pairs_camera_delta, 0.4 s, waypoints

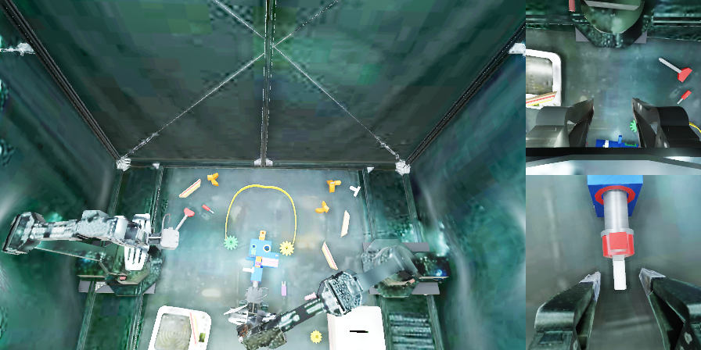R -33 452 1133, 5 -15 99, 99 12 -3, 35. L -334 217 951, 6 43 90, -1 -90 44, 40. Camera 1231, 2 -44 -90

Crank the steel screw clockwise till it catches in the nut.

R: position x=+0 y=-2 z=+1 rotation rx=+0.0 ry=+0.2 rz=+0.3 grip=-3 | L: rotation rx=+0.0 ry=+0.0 rz=+0.0 grip=+1
